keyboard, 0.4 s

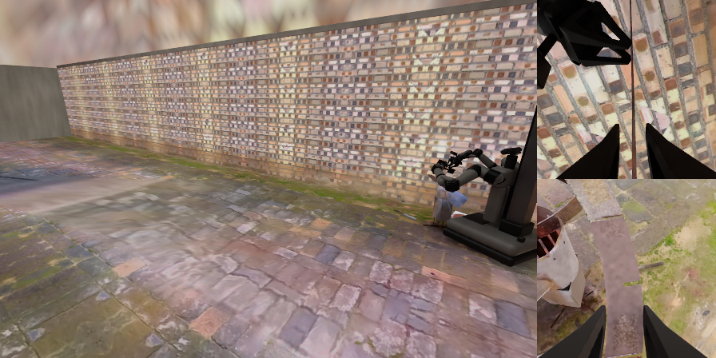R 1614 613 2320, -76 64 -8, -20 -12 97, 29. L 1502 588 2247, 62 17 77, -33 94 6, 21. Base. Camera 1124, 0 30 95, 100 0 0

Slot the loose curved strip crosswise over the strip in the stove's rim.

R> x29 L> a1 f1 x2
